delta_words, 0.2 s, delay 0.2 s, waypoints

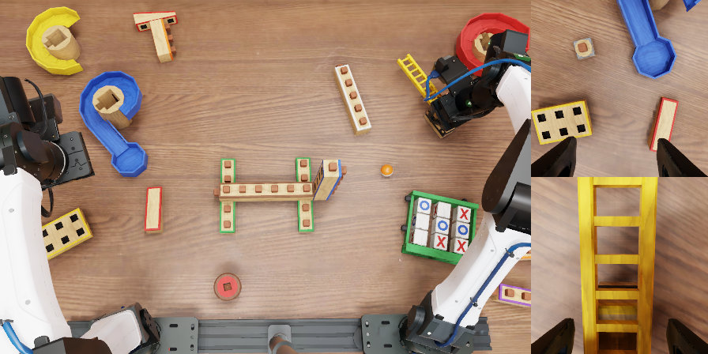R 396 864 428, -13 97 21, 86 0 51, 56. L -306 689 242, -8 95 30, 95 -2 31, 49. Camera 910, 2 95 31, 100 -2 0

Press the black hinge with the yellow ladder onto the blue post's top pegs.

R right 0 tipaway 1 tipright 1 close 40 L up 1 away 1 cw 1 open 1
